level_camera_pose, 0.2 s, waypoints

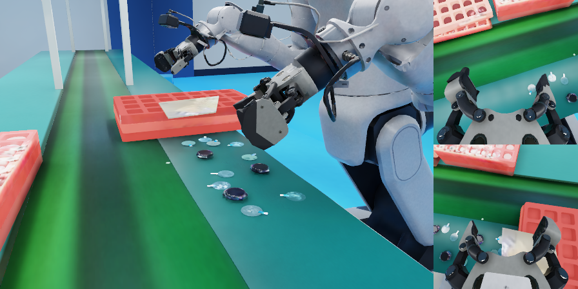R -157 135 1024, -73 56 -39, -48 -2 88, 121. L 31 138 478, -80 60 -3, -4 -1 100, 121. Camera 366, 0 33 94, 100 0 0
R461534506427556461452498588121 L508535370420560497496499600121

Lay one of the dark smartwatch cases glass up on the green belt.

L498545392429569511517501599121
